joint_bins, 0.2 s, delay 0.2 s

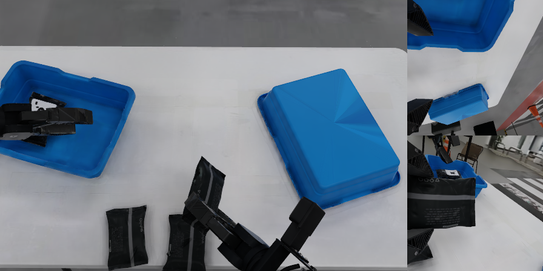R joints 25 -24 19 -134 -83 21 -30, 350 -7 144, 67 57 -46, -9 -56 -82, 75. L joints -38 53 -30 -74 92 68 -19, 507 236 157, 33 -78 -54, -17 -61 78, 92. Camera 129 -21 845, 46 2 -89, 5 -100 0

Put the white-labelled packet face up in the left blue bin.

124 131 127 136 118 128 147 82 143 126 136 120 148 123 130 220
